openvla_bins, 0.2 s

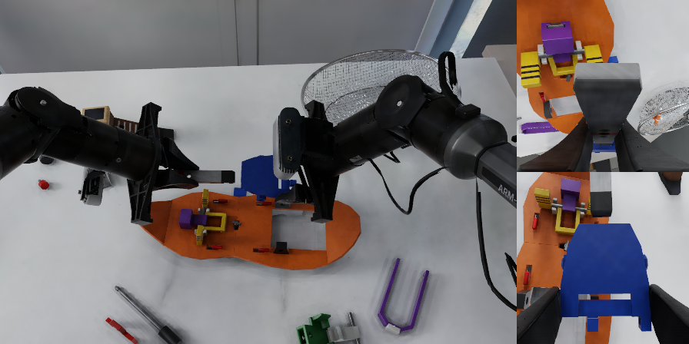R 37 4 612, -58 30 76, -1 -93 36, 66. L -102 6 608, 64 27 72, -1 -93 36, 18. Camera 643, 0 -56 -83

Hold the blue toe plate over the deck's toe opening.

128 128 128 128 128 128 64 129 124 128 131 125 132 0
